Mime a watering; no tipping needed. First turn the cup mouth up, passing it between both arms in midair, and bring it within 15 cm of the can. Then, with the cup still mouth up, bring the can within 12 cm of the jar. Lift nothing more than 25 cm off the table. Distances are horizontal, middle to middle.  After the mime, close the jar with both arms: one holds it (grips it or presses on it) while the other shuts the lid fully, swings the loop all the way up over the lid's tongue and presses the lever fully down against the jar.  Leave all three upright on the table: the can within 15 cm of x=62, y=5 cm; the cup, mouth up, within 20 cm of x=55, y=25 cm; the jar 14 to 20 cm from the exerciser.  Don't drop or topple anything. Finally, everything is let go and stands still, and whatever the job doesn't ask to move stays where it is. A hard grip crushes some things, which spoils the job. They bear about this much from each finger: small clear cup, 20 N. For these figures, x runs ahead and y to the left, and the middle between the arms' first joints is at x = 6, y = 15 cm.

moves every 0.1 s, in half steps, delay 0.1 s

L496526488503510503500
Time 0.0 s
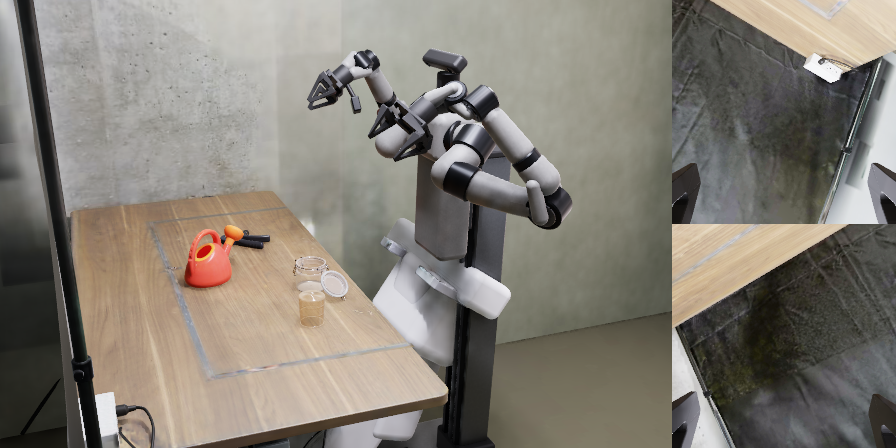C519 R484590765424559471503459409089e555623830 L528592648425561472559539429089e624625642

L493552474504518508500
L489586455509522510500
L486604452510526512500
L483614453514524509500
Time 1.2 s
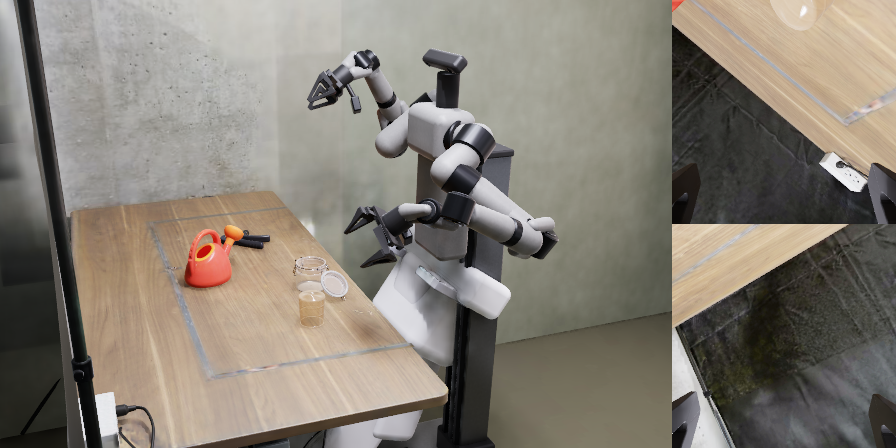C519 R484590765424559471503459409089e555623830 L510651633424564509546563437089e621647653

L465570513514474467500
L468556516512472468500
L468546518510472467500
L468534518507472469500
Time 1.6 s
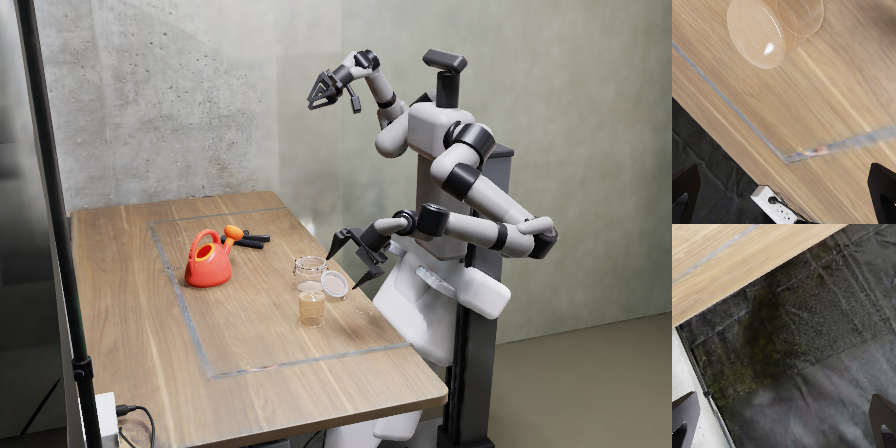C519 R484590765424559471503459409089e555623830 L504664636438578504569556454089e619645648

L468530516507472470500
L469524514505470470500
L469520514505470470500
L469510514502472471500
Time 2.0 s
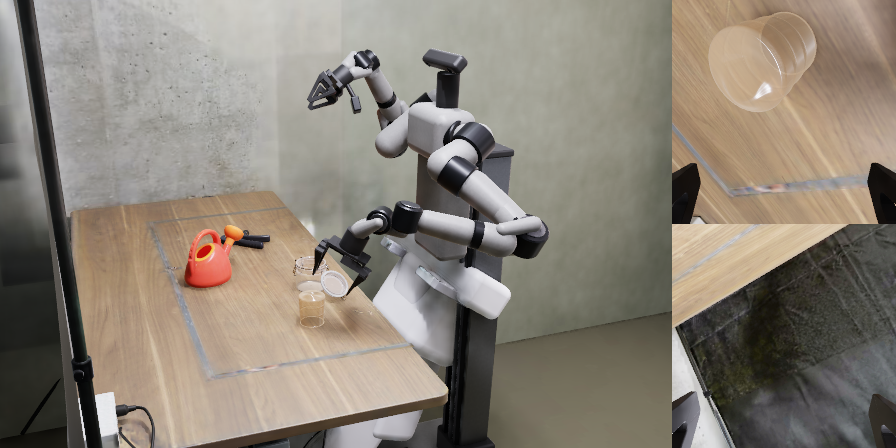C519 R484590765424559471503459409089e555623830 L498674643460592500590539478089e608640640

L469508514502470471500
L468504512502468471500
L464502510503468474500e410472479
L461498513505468474500e407472487
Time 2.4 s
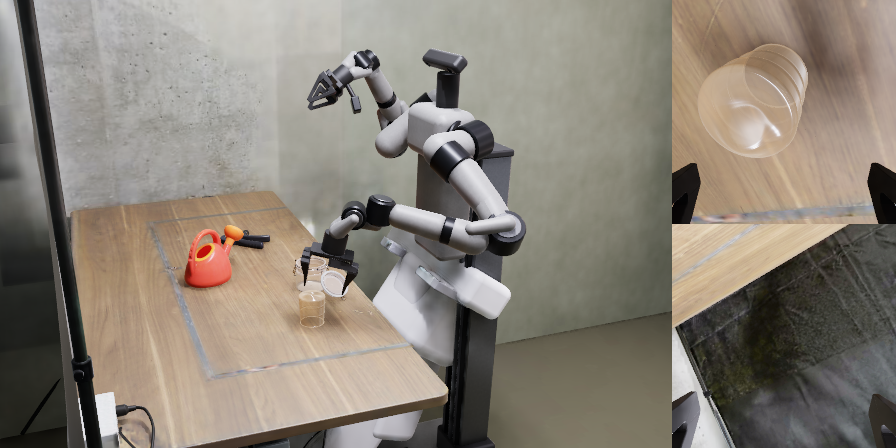C519 R484590765424559471503459409089e555623830 L494680649484599500599516499089e593636634

L462494510501468473500
L465488508502476482500
L475488510502486490500e444456490
L484488496500492496500e471468491
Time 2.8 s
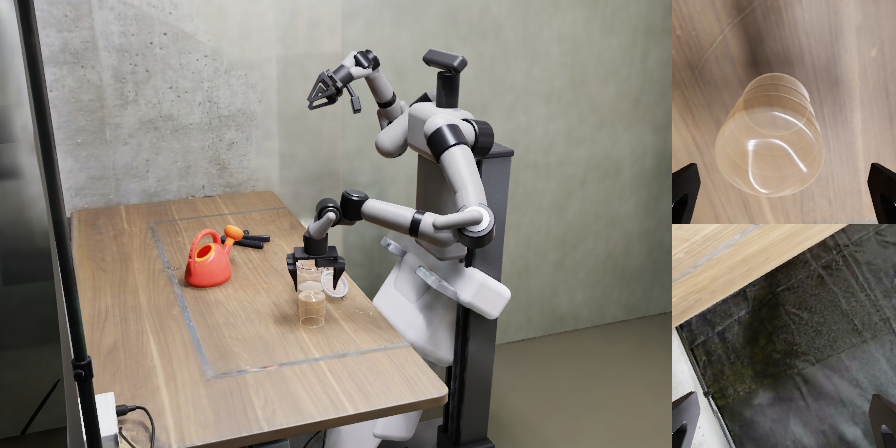C519 R484590765424559471503459409089e555623830 L490681652500600501599500516089e580631633

L489490494
L495494492
L498496495
L498496495
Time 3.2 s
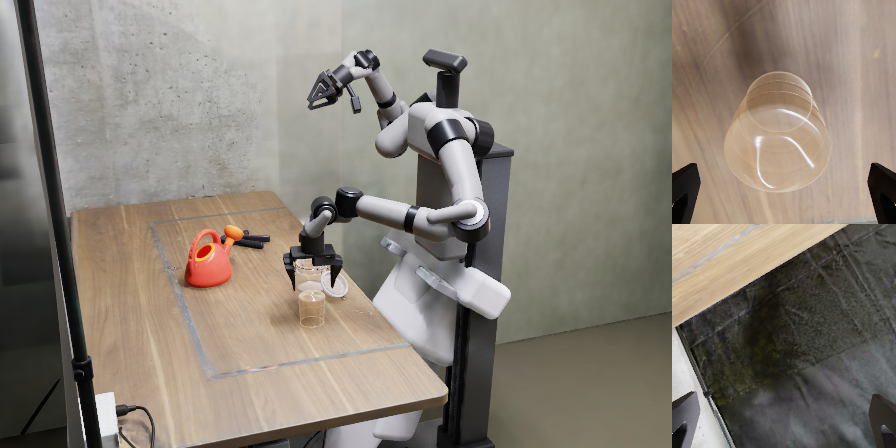C519 R484590765424559471503459409089e555623830 L489680652501600501599499517089e577628632

L498496495
L497498497
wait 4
L497514503
L495528509
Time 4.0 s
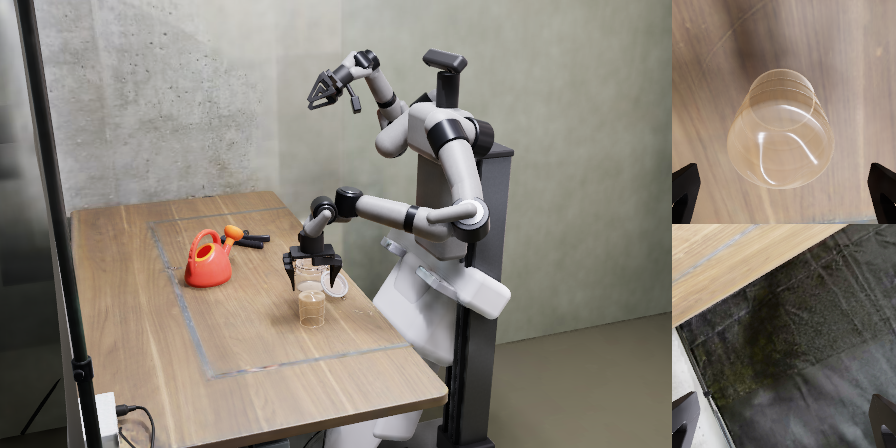C519 R484590765424559471503459409089e555623830 L489680652500600500598499518089e577628632

L497536508500500500495
L500536506500500500495e493482495
L503538503500500500495e493472491
L504530495498500499495
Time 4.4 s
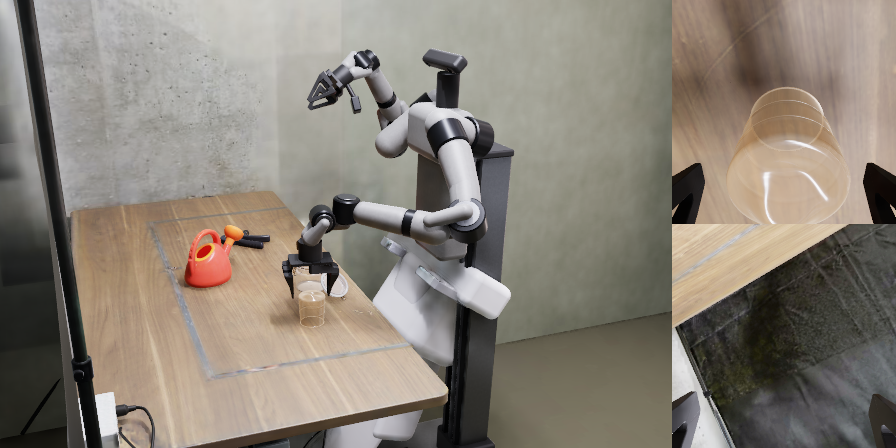C519 R484590765424559471503459409089e555623830 L489688655501600502599499516084e576628633

L496512488497498501495
L501508496500500500495
L502506501500500500495e493470491
L502506501500500500495e491464490
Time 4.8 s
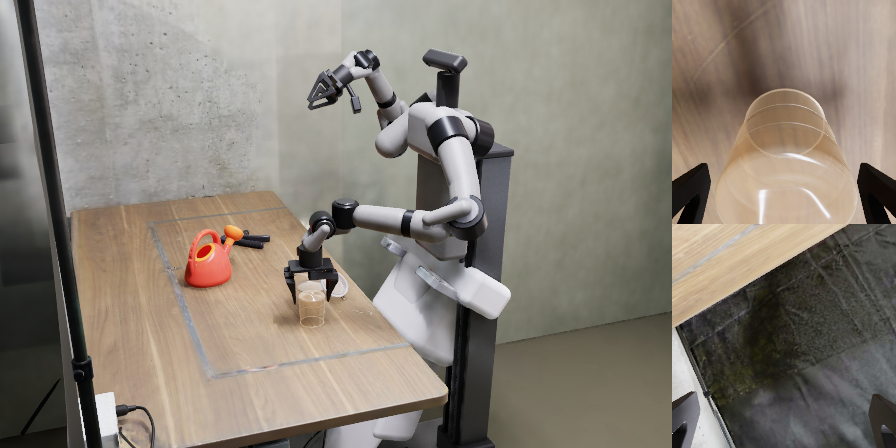C519 R484590765424559471503459409089e555623830 L488690653500600501599500517076e575626632

L502498494498500499495
L496496488497498501495
L501502496500498500495
L504506501500500500495e495480496
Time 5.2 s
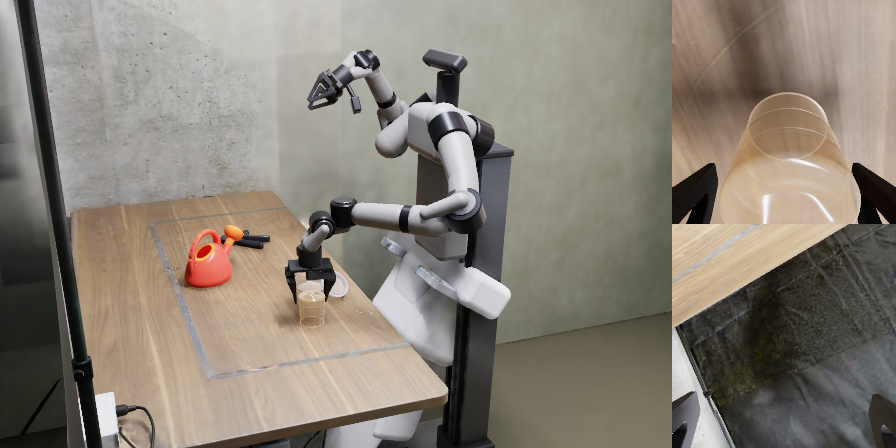C519 R484590765424559471503459409089e555623830 L488689653500600500599500517068e574622631

L506508502500500500495e493476495
L501502496498500499495
L495496492499498502495
L498500499500500500495
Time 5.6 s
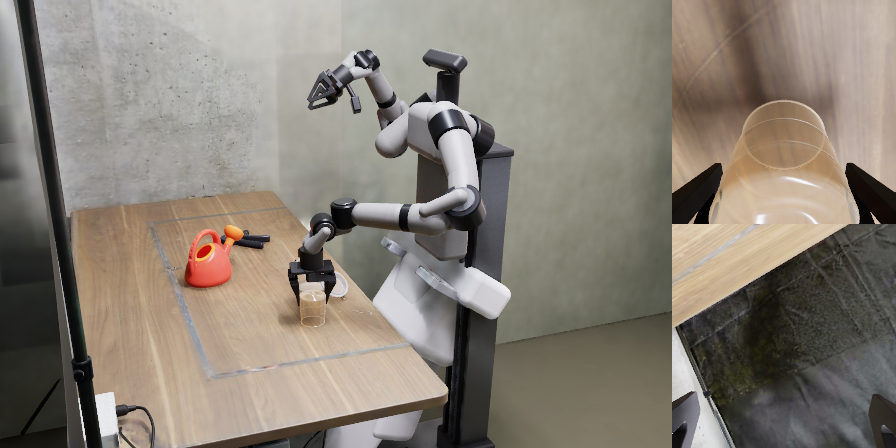C519 R484590765424559471503459409089e555623830 L488691653500600500598500517064e573620631

L500502500500500500495
L501504503500500500508e494484498
L501502503e494484498
hold
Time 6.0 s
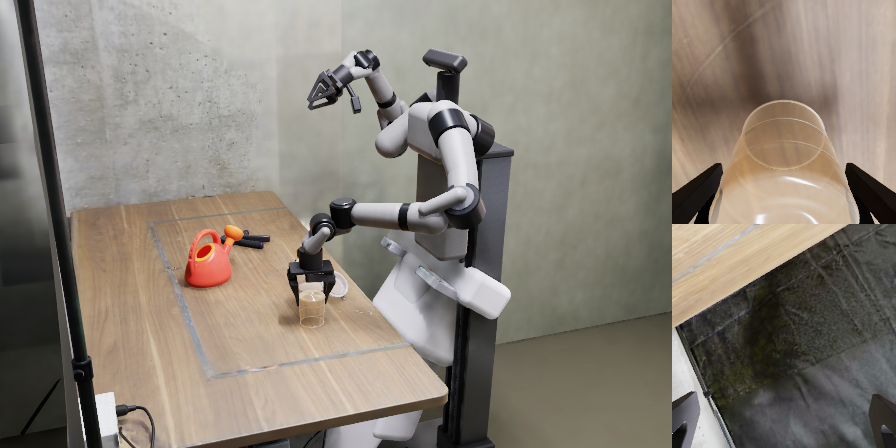C519 R484590765424559471503459409089e555623830 L488691653500600500598500518063e573620631

hold
hold
hold
hold
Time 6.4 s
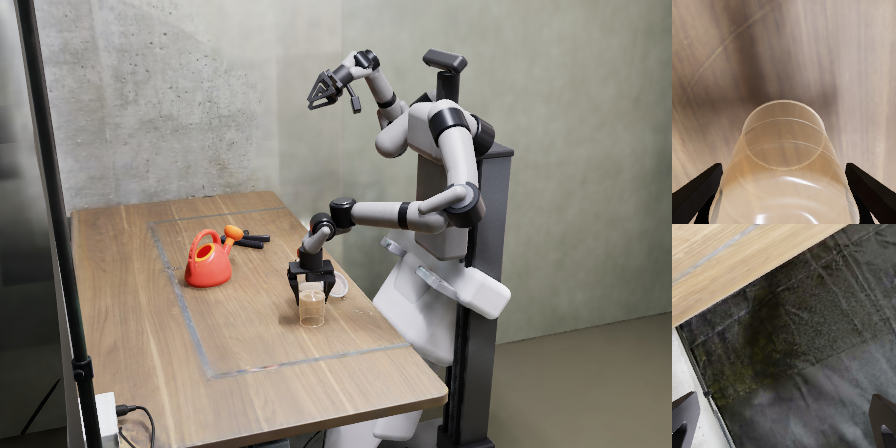C519 R484590765424559471503459409089e555623830 L488690653500600500598500518063e573619631

L502504501
L502502501
L501502503
hold
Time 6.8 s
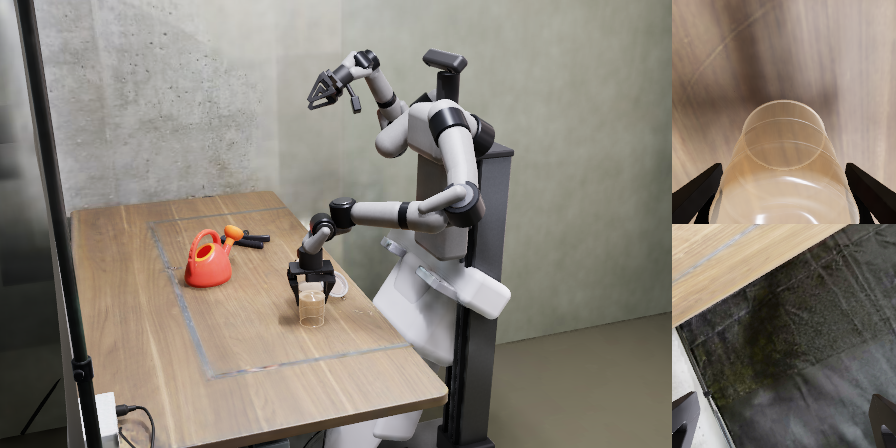C519 R484590765424559471503459409089e555623830 L488691652500600500598500518063e573618631

hold
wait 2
R504520500490498492500 L499478504
R511538500481496487500 L498458506
R515564501470496476500 L497432509502500501500
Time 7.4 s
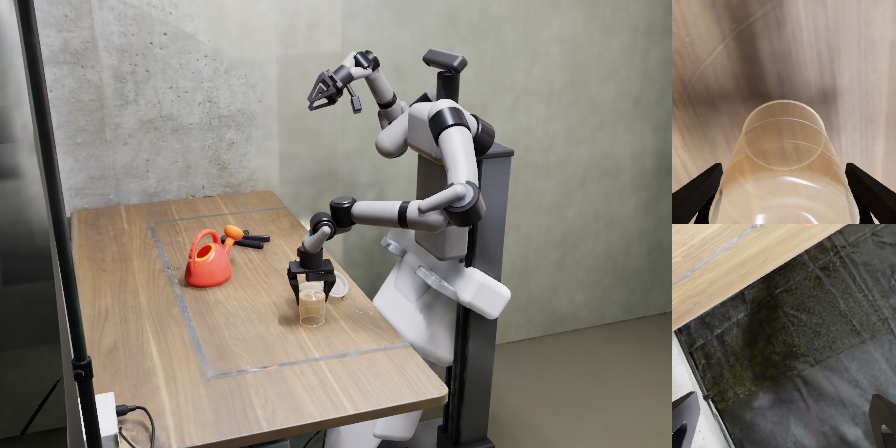C519 R484592766427559467502452412089e558626829 L488688653500600500598500518063e573617630

R518580496464494470500e557566474 L498420512504500500500
R519586494461494466500e557568468 L499424521518498504500
R522576493464494472500 L499434532529498509500e520464486
R521570491464494472500 L506460536535498509500e528478487
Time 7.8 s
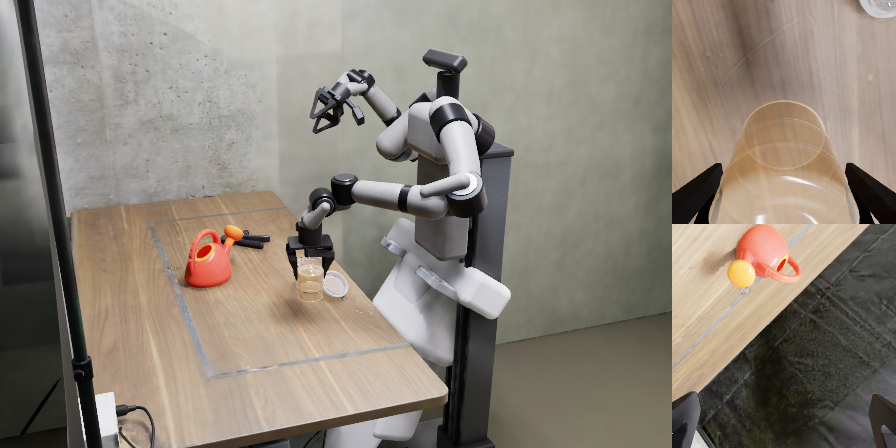C519 R487606765440563450494434425089e567635825 L487674657497600509598501519063e574612628

R517576487464494465500 L510474538536498507500
R517572483466492464500 L506478536534496511500
R518570481468492465500e528532476 L511490540537498509500
R515566478468494465500e518536475 L513496541538498508500
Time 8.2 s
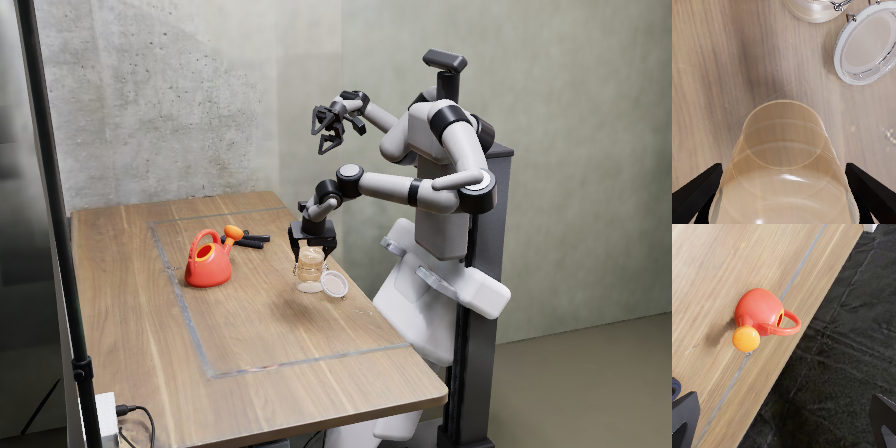C519 R490622762460560430476420445089e577641821 L487666666488592537597504522063e580610626

R513558477470494466500 L511496538538498508500
R509554476471494464500 L512494543540498508500
R508556473470496459500e506518489 L510494542541498509500
R504552472473496458500e495522490 L511496545543498510500
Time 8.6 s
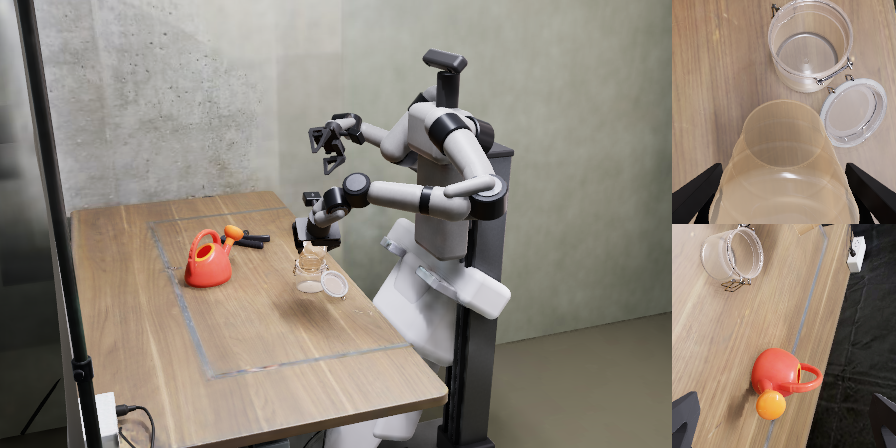C519 R493634757479551417457419461089e579645819 L488663674481577560597504525063e586614626

R500546472474496461500 L511494545543496510500
R497542469477494459500 L510494542543496510500e524520505
R493542468479494458500 L508492541543496510500
R489538466480496456500e470510502 L507492539541496509500
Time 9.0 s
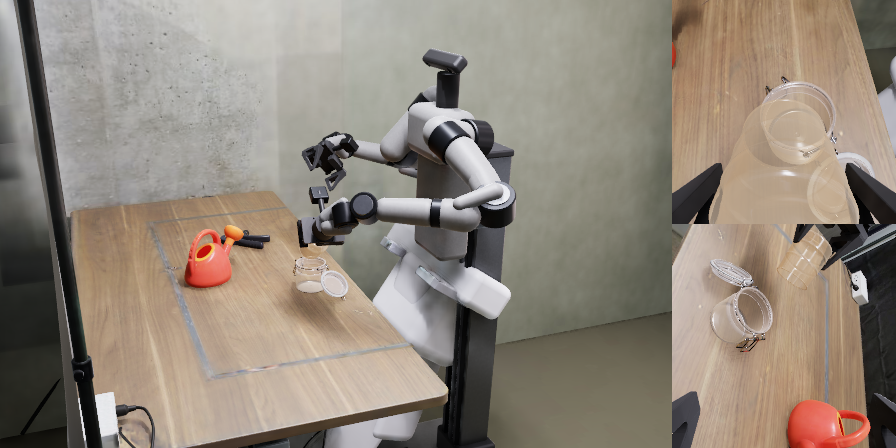C519 R493642750494542409439427470089e577647819 L489660683475557578596504528063e590618627

R489534462480494456500e465514498 L510494542543496510500
R484528462482494457500 L506490541543496511500
R480528461484494456500 L506488543545496510500
R479524454486492457500 L506486543545496510500
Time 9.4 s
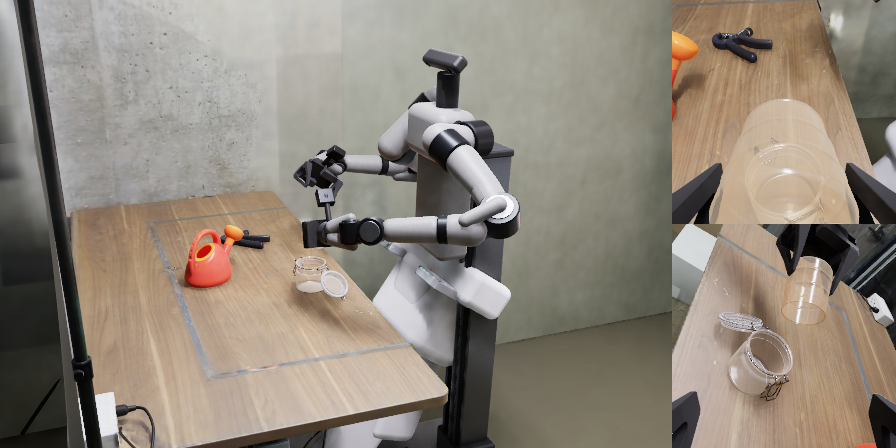C519 R492649742510527404419446476089e570648820 L491658691470530590595502531064e593626629

R478520451489490455500 L505486544545496512500
R474516450491490456500 L505490534535496509500
R472514449491490456500 L504494525526498505500
R469508446493488457500 L500496511512498502500
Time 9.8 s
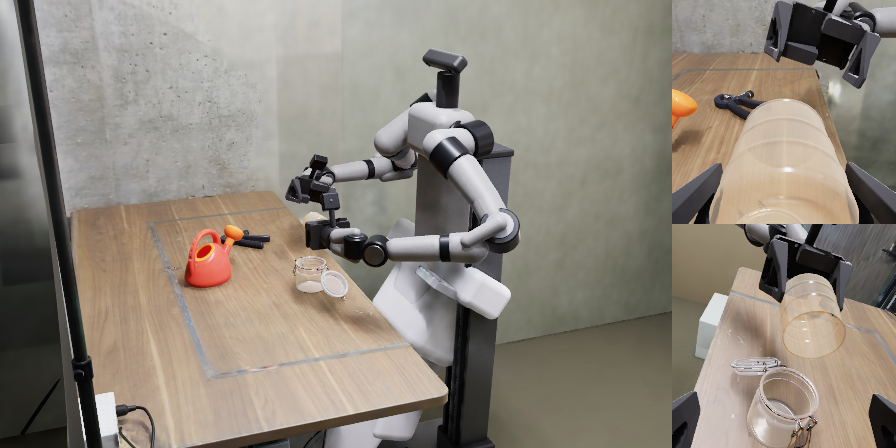C519 R489654729527510404407476472089e554645822 L491655698466503594594500534064e595636635

R466504443494488457500 L502498505
R469498457497492469500 L504500501
R474496473499496480500
R483496489499498491500
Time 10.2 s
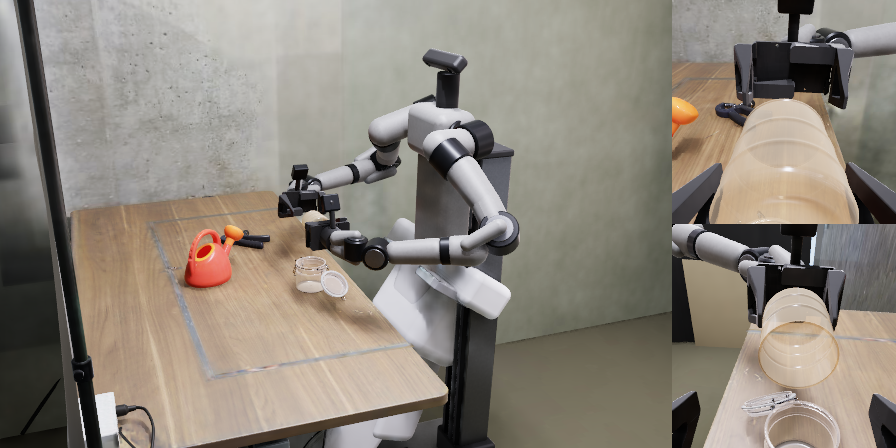C519 R485655721535501406406497465089e543644819 L491655698466501594594499534064e595638636

R492500497
R495502502
R495502502
R497502503
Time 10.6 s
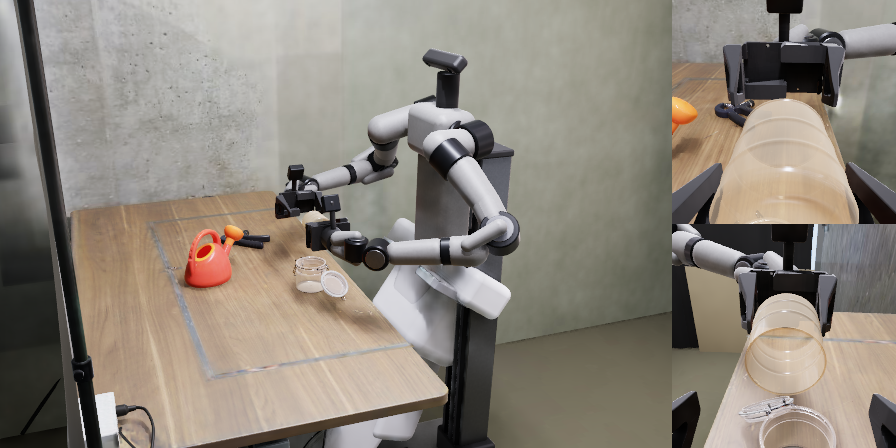C519 R484655720535500407407499465089e540645818 L491655698465501594594499535064e596638636

R497502503
hold
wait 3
R509504476
R518510451
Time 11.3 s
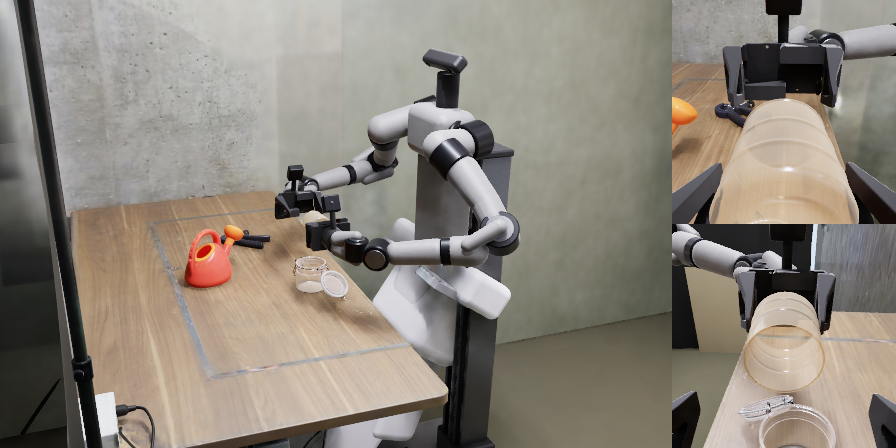C519 R484655719536500407407499464089e540645817 L491655698465500594594499535064e596638636

R522510440500502500495
R519502443499502502495
R520490446499500504495
R521486450497498503495
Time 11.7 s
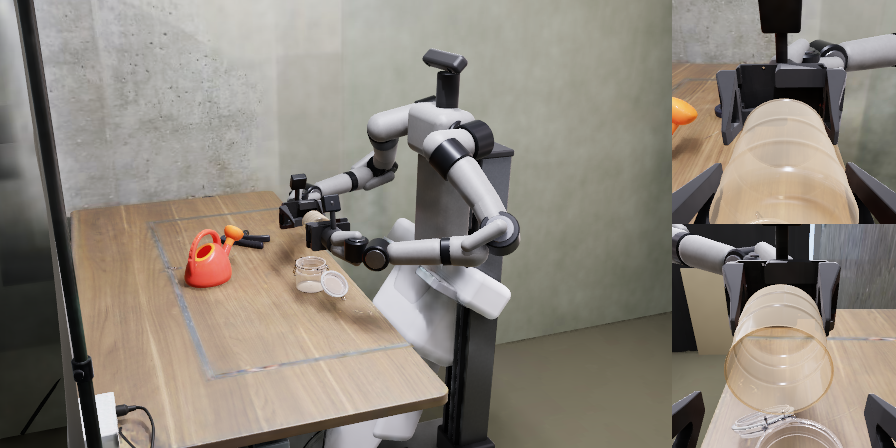C519 R487659708534500406406502466084e540648814 L491655698465500594594499535064e596638636

R511488470499500504495
R506490485499500504495
R503490492499500504495
R505490493499500504495
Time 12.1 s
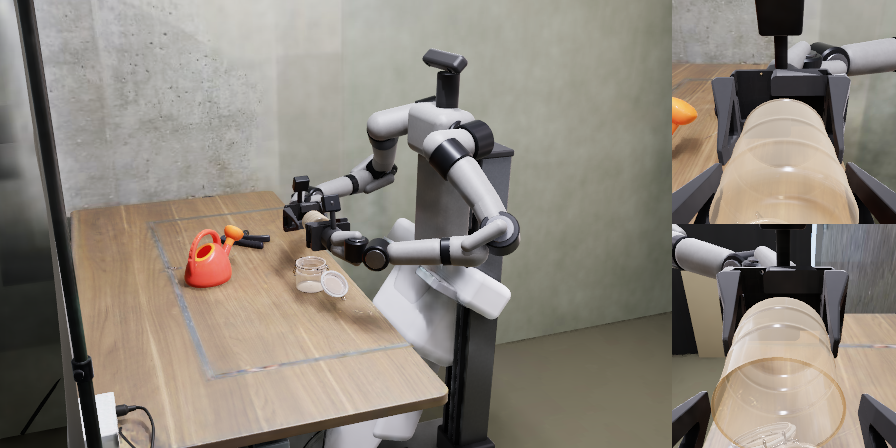C519 R489658705535499406406502465075e539650812 L491655698465500594594499535064e596638636

R504492495499500504495
R505494493499500504495
R505492493499500504495
R505492493499500504495e493492506
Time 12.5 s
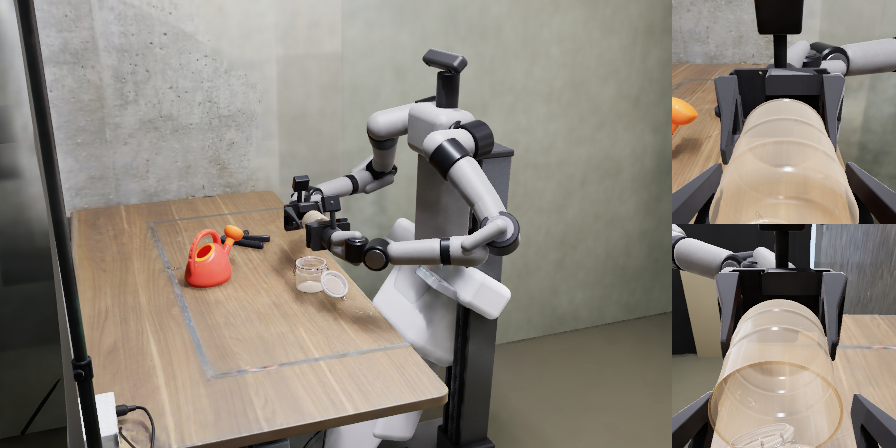C519 R489658704535499406406501465068e539650812 L491655698465500594594499535064e596638636

R505492493499500504495e492490505
R504494495501500503495
R501494496499500502495
R500494496499502502495
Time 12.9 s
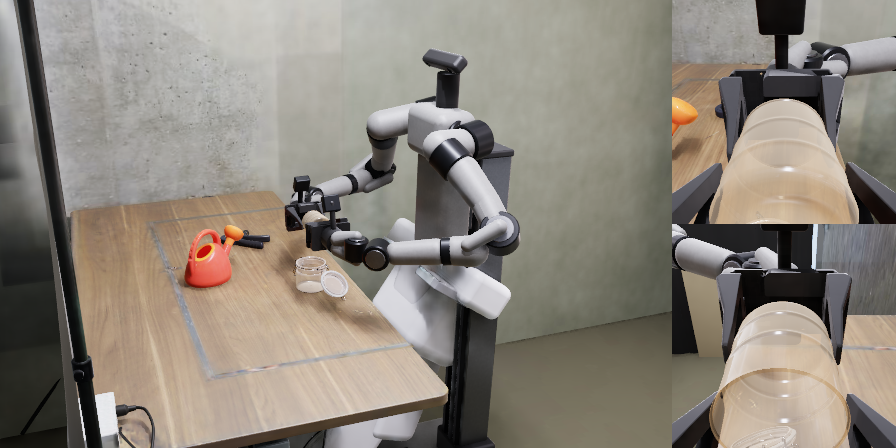C519 R489658704535499406406501465061e538649812 L491655698465500594594499535064e596638636

R500494496499502502495
R499494497499502504495
R499494497499502504495
R499494497499502502495
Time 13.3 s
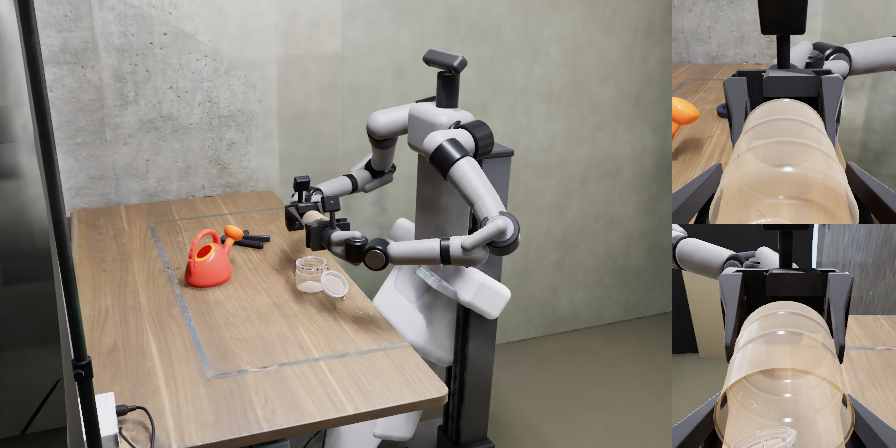C519 R489658704535499406406501465059e538649812 L491655698465500594594499535064e596638636

R501494498499500502508
R501496498
hold
hold
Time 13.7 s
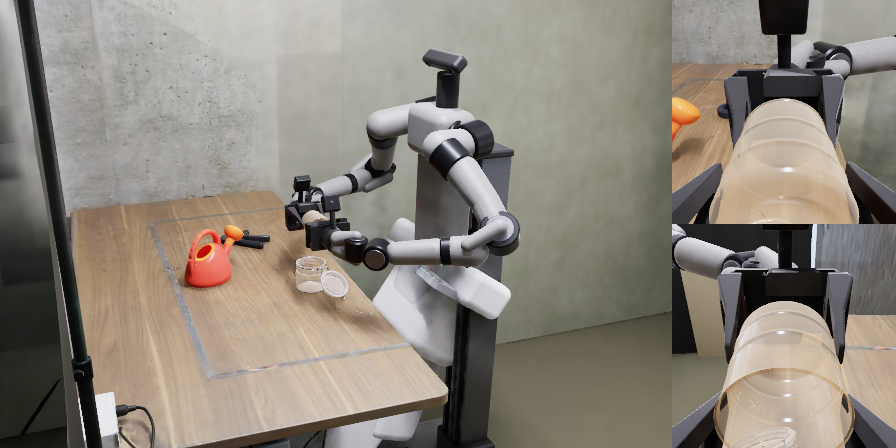C519 R489658703535500406406501465059e538649812 L491655698465500594594499535064e596638636

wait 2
L502500501500500500523
L503500499500500500523
L501500492500500500518
R504502501 L502500484499500502506
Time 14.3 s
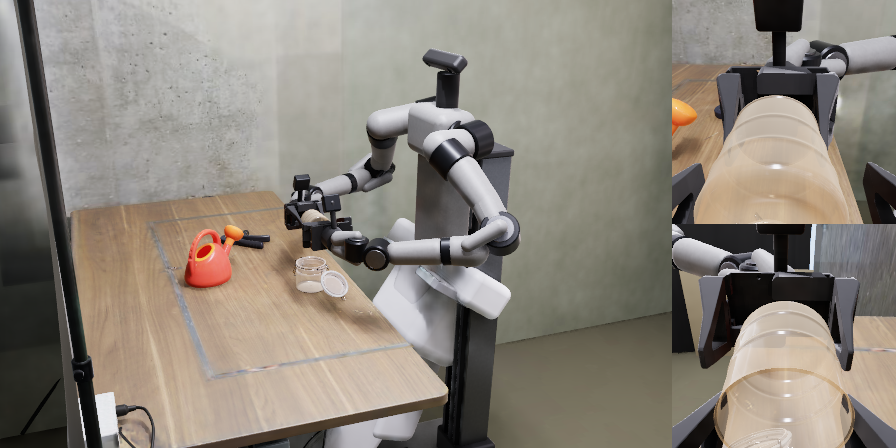C519 R489657703535500406406500465059e538649812 L492655699466500594594499534087e596637635

R504502501 L507500469
R504502501 L511502453
R501498503511500504500 L518506434
R498496506523502508500 L521506425
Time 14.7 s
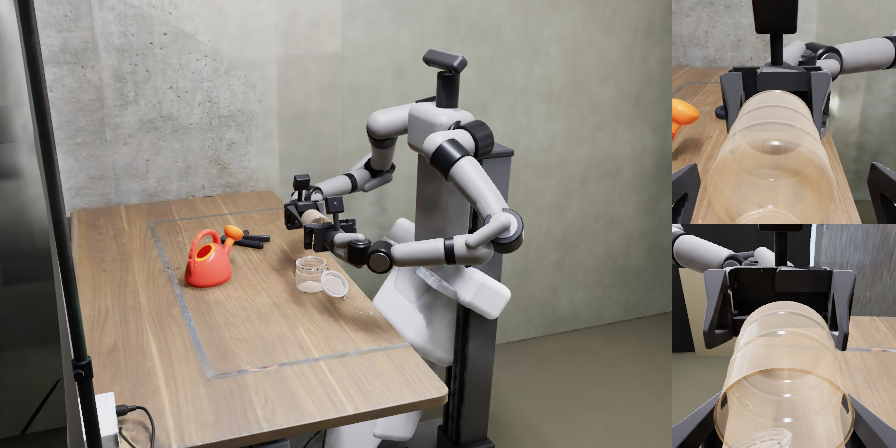C519 R490657703535501406406500465059e536647813 L494654691467499594594500533089e598634634

R480500508539506510500 L510516416493492495500
R468506505546508513500e445430527 L498522418491490495500
R450512497551510512500 L480528422489486496500e500500500
R438520490552510509500 L467532428489484496500e493514506
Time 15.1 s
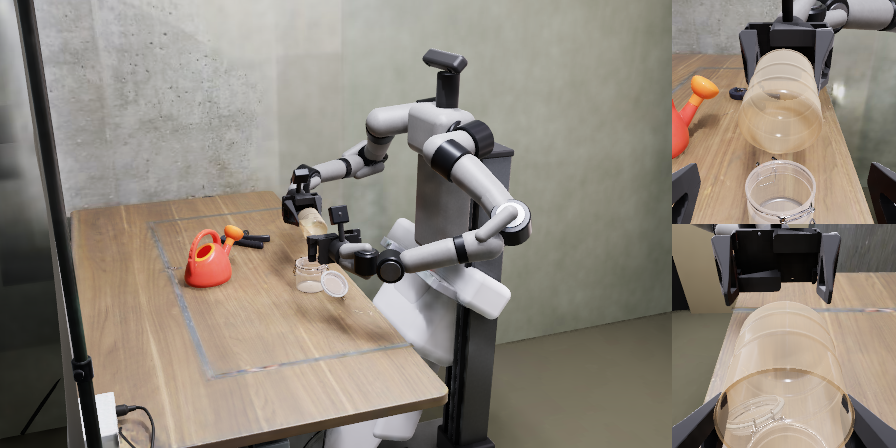C519 R486657703531526408405502469059e530639816 L495657677462503593593499538089e600630631

R428520488550512508500 L460534434489482496500
R419514487548516509500 L457536437488484493500
R414520492550518510500 L461518449489486496500
R417516489548516509500 L470508466492490499500
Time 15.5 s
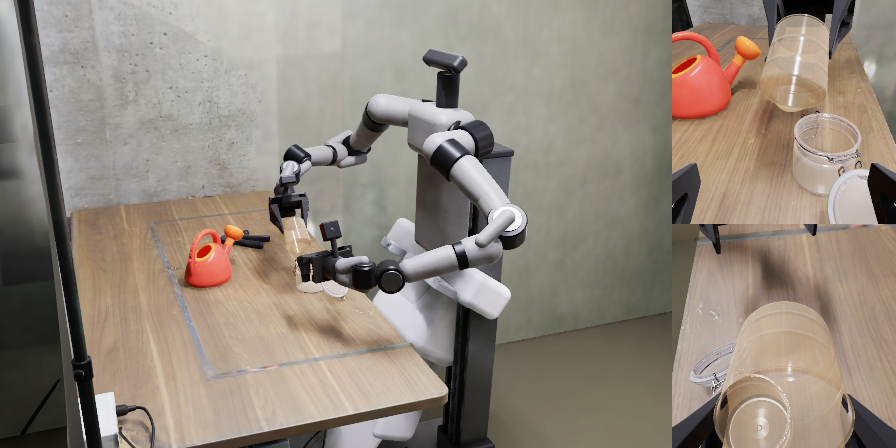C519 R473663700522562424403508478059e515630808 L488665663452512587588498548089e598632632

R417512489548516509500 L484502481496494500500
R419512487548514507500 L490500488
R421510488548514507500 L492498493
R421508488548514507500 L492498493
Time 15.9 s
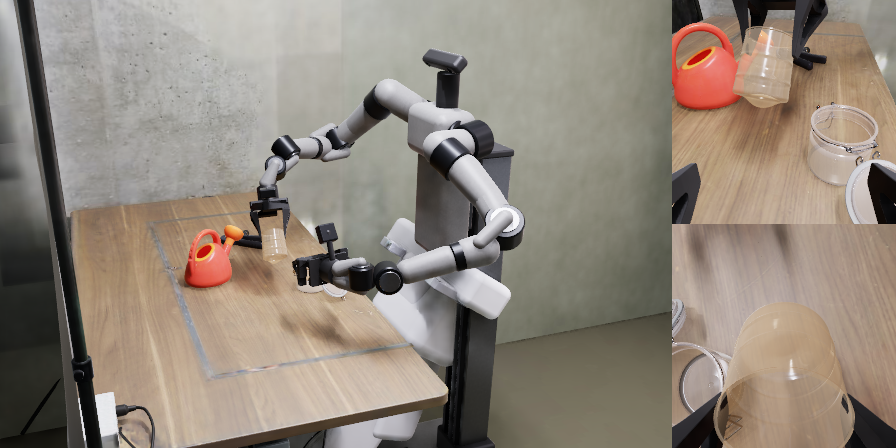C519 R459667698512585449401508490059e502620792 L487665662451513586587499549089e597633632

R423506489548514507500 L492498493
R424504487548514507500 L495498496
R424502487548514509500 L497498497
R426502486548514509500
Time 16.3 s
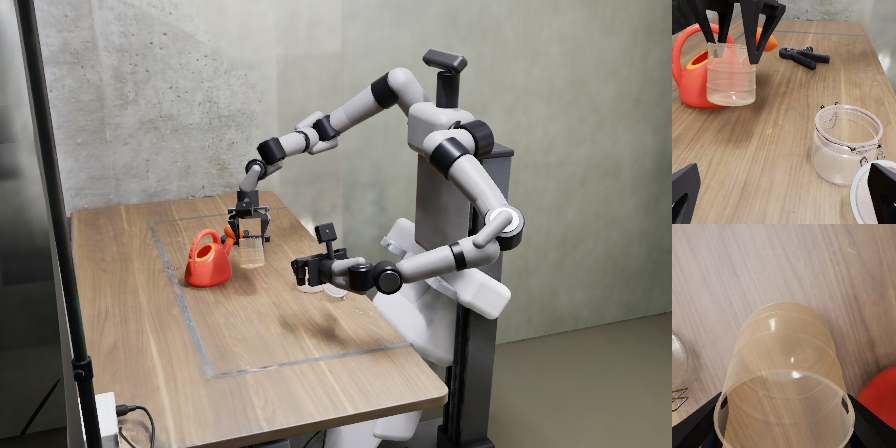C519 R444671696504598480400504501059e495608770 L486665662450514586586499550089e597633632

R447500487537512505500
R467498486525508503500
R486500493510502502500
R494504504
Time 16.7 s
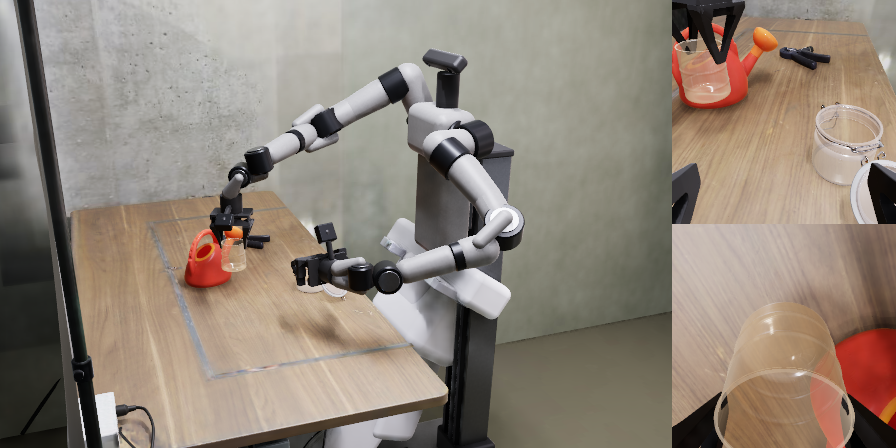C519 R436671694500600498400500507059e496600751 L486665662450514586586499550089e597633632

R497504509
R497502508
R497502508
R497502508
R500502506
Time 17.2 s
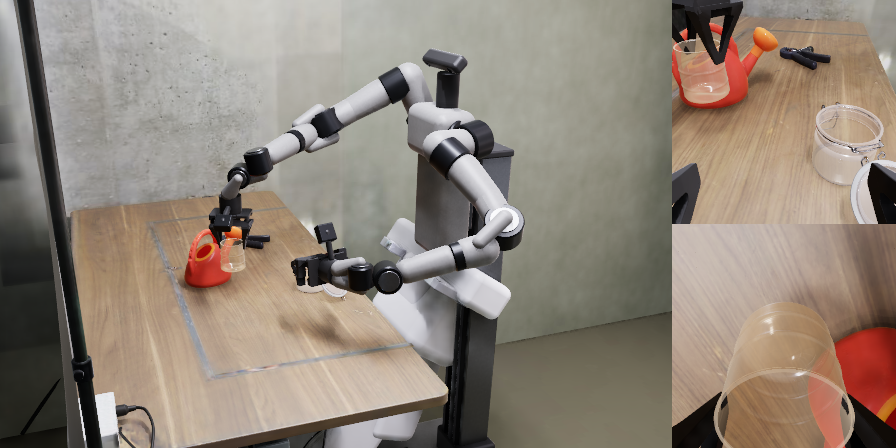C519 R436671694500600499400500507059e496600749 L486665661450514586586499550089e597633632

hold
hold
hold
hold
